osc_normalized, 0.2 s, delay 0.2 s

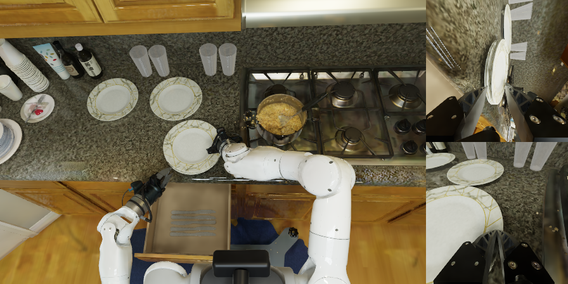R 587 71 41, 66 28 -70, 38 -92 0, 0. L 438 264 59, 81 -48 -34, 29 -17 94, 35. Camera 0 6 1144, 46 7 -88, 0 -100 -8

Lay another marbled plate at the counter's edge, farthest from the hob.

[-0.002, -0.002, 0.001, 0.000, 0.000, 0.000, 1.00, 0.000, 0.003, 0.000, 0.000, 0.000, 0.000, 0.20]
